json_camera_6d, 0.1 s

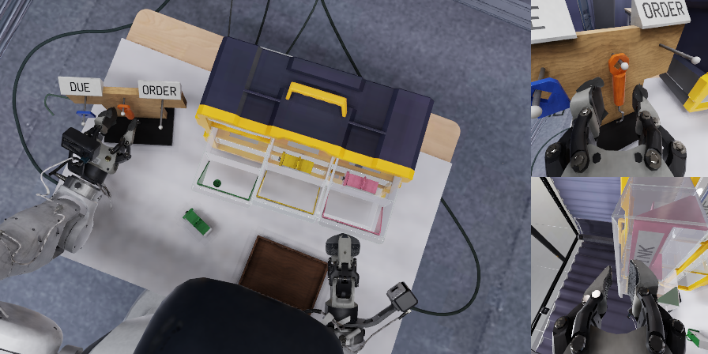R 136 107 1088, 4 -100 -4, 6 -4 100, 21. L -288 -119 1282, 46 -88 14, 89 46 -7, 36. Camera 1376, 0 -15 -99
{"right": {"position": [0.136, 0.107, 1.088], "rotation": [0.997, 0.041, -0.063, 0.065, -0.042, 0.997], "gripper": 0.021}, "left": {"position": [-0.288, -0.119, 1.282], "rotation": [0.000, -0.153, -0.988, 0.887, 0.457, -0.070], "gripper": 0.036}}

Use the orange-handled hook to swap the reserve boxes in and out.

{"right": {"position": [0.136, 0.108, 1.088], "rotation": [0.997, 0.041, -0.064, 0.065, -0.041, 0.997], "gripper": 0.022}, "left": {"position": [-0.283, -0.125, 1.283], "rotation": [-0.002, -0.152, -0.988, 0.887, 0.457, -0.072], "gripper": 0.037}}
